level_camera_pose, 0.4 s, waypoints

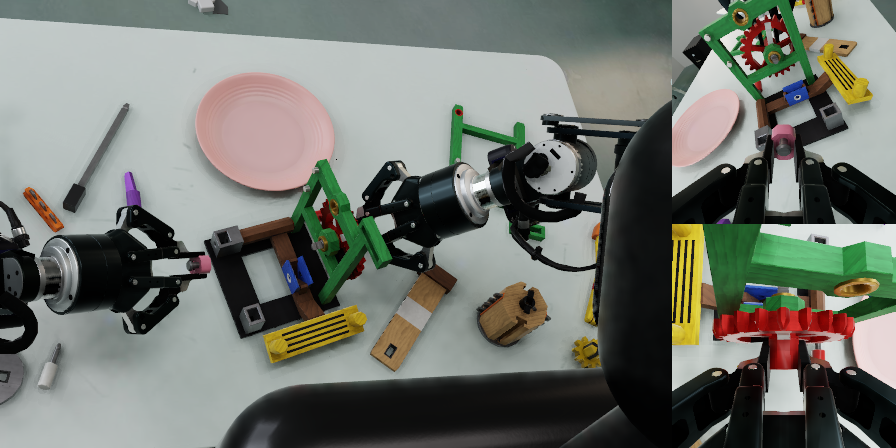R 237 764 407, -56 83 3, -38 -29 88, 23. L 45 761 340, 79 49 37, 18 39 -90, 20. Camera 857, 23 85 47, 96 -27 0
R559691352444583503462471588023 L511690335579549537518539410020

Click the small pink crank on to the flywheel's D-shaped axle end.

R559691352444583503462471588006 L533690340585528545535533412005
